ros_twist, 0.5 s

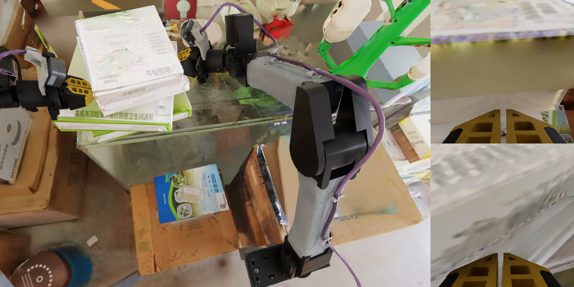R 535 -81 149, 41 85 -33, 90 -44 -3, 0. L 469 132 149, 10 -96 -28, -99 -10 -2, 0. Camera 96 -22 615, 37 -20 -91, -23 -97 12

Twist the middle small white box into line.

right_twist: {linear: {x: 0.000, y: 0.001, z: 0.001}, angular: {x: 0.00, y: 0.00, z: 0.00}}
right_gripper: {position: 0.000}
left_twist: {linear: {x: 0.000, y: 0.002, z: -0.001}, angular: {x: -0.01, y: -0.01, z: 0.00}}
left_gripper: {position: 0.000}
